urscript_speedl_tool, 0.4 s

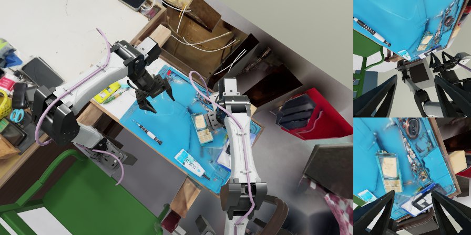R 167 870 200, 1 100 4, 95 -3 32, 70. L -45 769 238, 50 75 -43, 82 -26 50, 71. Camera 963, 0 97 24, 100 0 0

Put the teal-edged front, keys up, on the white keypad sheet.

speedl(in_tool([-0.017, 0.031, -0.011, 0.00, -0.01, -0.01]), a=5) # right
rq_move(52) # right
speedl(in_tool([0.000, 0.000, 0.000, 0.00, 0.00, 0.00]), a=5) # left
rq_move(49) # left
